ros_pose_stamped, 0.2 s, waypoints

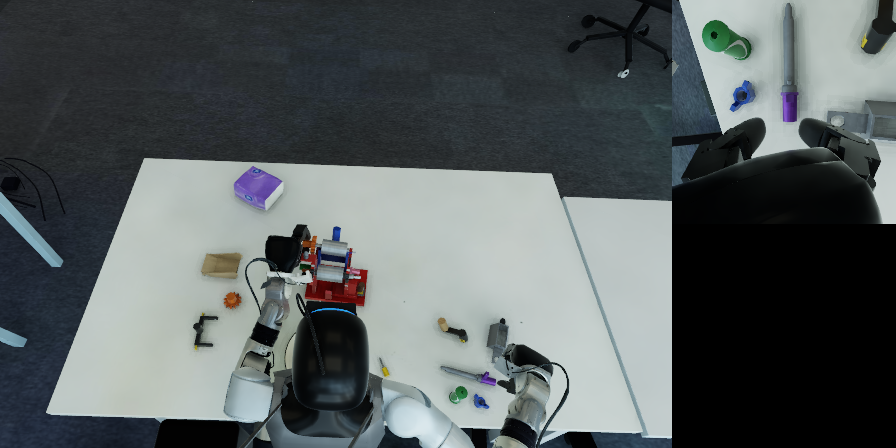R 105 -409 73, -8 27 -96, 95 -27 -15, 29, tips -14 65 129, -15 103 127, -50 43 60. L 398 67 152, 66 -42 -63, 64 -13 76, 18, tips 6 69 123, 8 94 129, 45 40 55. Camera -152 3 1053, 56 -1 -83, 2 -100 3
right_pose: {position: {x: 0.1052, y: -0.4089, z: 0.0730}, orientation: {x: -0.796, y: -0.589, z: -0.049, w: 0.131}}
right_gripper: {position: 0.0292}
right_thumb: {thumb_x: -0.0145, thumb_y: 0.0654, thumb_z: 0.1295}
right_index: {index_x: -0.0151, index_y: 0.1029, index_z: 0.1267}
right_middle: {middle_x: -0.0497, middle_y: 0.0429, middle_z: 0.0598}
left_pose: {position: {x: 0.3977, y: 0.0674, z: 0.1519}, orientation: {x: 0.735, y: 0.524, z: 0.162, w: 0.399}}
left_gripper: {position: 0.0181}
left_thumb: {thumb_x: 0.0055, thumb_y: 0.0694, thumb_z: 0.1229}
left_index: {index_x: 0.0078, index_y: 0.0941, index_z: 0.1289}
left_middle: {middle_x: 0.0450, middle_y: 0.0398, middle_z: 0.0547}

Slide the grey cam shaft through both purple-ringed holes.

right_pose: {position: {x: 0.1053, y: -0.4087, z: 0.0729}, orientation: {x: -0.796, y: -0.589, z: -0.049, w: 0.131}}
right_gripper: {position: 0.0349}
right_thumb: {thumb_x: -0.0144, thumb_y: 0.0656, thumb_z: 0.1295}
right_index: {index_x: -0.0150, index_y: 0.1027, index_z: 0.1267}
right_middle: {middle_x: -0.0497, middle_y: 0.0429, middle_z: 0.0596}
left_pose: {position: {x: 0.3958, y: 0.0686, z: 0.1479}, orientation: {x: 0.733, y: 0.524, z: 0.158, w: 0.403}}
left_gripper: {position: 0.0000}
left_thumb: {thumb_x: 0.0055, thumb_y: 0.0695, thumb_z: 0.1229}
